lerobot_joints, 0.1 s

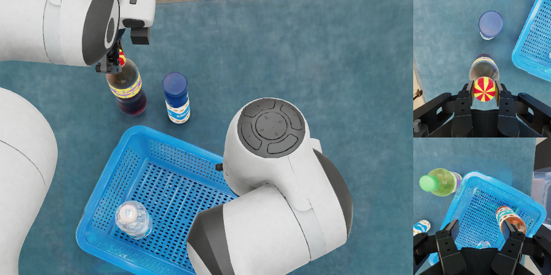R joints 13 -19 16 -144 6 126 68, 372 -39 260, 0 0 -100, -100 -2 0, 64. L joints -2 15 -4 -104 1 119 40, 620 185 253, -1 0 -100, -100 4 1, 29. Camera 206 28 1081, 30 0 -95, -2 -100 0
{"right_j1.pos": 13.2, "right_j2.pos": -18.6, "right_j3.pos": 16.1, "right_j4.pos": -143.8, "right_j5.pos": 6.2, "right_j6.pos": 125.8, "right_j7.pos": 68.4, "right_grip.pos": 75, "left_j1.pos": -2.3, "left_j2.pos": 15.5, "left_j3.pos": -4.5, "left_j4.pos": -104.4, "left_j5.pos": 1.3, "left_j6.pos": 119.4, "left_j7.pos": 40.2, "left_grip.pos": 34}

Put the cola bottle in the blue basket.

{"right_j1.pos": 12.0, "right_j2.pos": -16.5, "right_j3.pos": 14.8, "right_j4.pos": -141.7, "right_j5.pos": 5.2, "right_j6.pos": 125.4, "right_j7.pos": 66.6, "right_grip.pos": 75, "left_j1.pos": -2.4, "left_j2.pos": 13.6, "left_j3.pos": -4.5, "left_j4.pos": -101.3, "left_j5.pos": 1.1, "left_j6.pos": 114.5, "left_j7.pos": 40.2, "left_grip.pos": 0}
